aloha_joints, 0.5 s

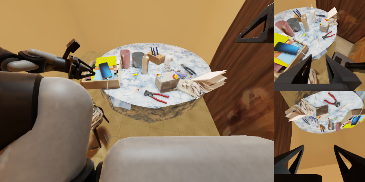R joints 50 94 133 -117 35 -66 -99, 319 -245 460, 77 5 -63, -3 100 5, 89. L joints -31 121 -34 -127 75 -7 -49, 445 282 291, 43 -69 -58, -85 -53 0, 42. Torso joints 562. Base. Camera 66 61 540, 69 1 -72, -1 -100 -2
[-0.544, 2.114, -0.590, -2.222, 1.306, -0.119, -0.859, 0.46, 0.874, 1.644, 2.324, -2.050, 0.614, -1.148, -1.731, 0.99, 0.562, 0.000, 0.000, 0.000]

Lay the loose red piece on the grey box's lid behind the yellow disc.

[-0.544, 2.114, -0.590, -2.222, 1.306, -0.119, -0.859, 0.46, 0.874, 1.644, 2.324, -2.050, 0.614, -1.148, -1.731, 0.99, 0.562, 0.024, 0.001, 0.000]
